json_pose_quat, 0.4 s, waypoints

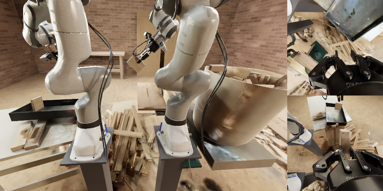R 368 -40 356, 0 70 -71, 100 0 -1, 24. L 389 453 248, 6 -30 -95, 62 75 -20, 45. Camera -531 2 533, 89 -8 -45, -8 -100 3
{"right": {"position": [0.368, -0.040, 0.356], "rotation": [0.270, -0.655, -0.653, -0.266], "gripper": 0.024}, "left": {"position": [0.389, 0.453, 0.248], "rotation": [0.076, 0.324, 0.934, -0.134], "gripper": 0.045}}

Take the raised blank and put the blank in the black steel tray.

{"right": {"gripper": 0.000}, "left": {"position": [0.379, 0.312, 0.310], "rotation": [0.151, 0.454, 0.857, -0.190]}}
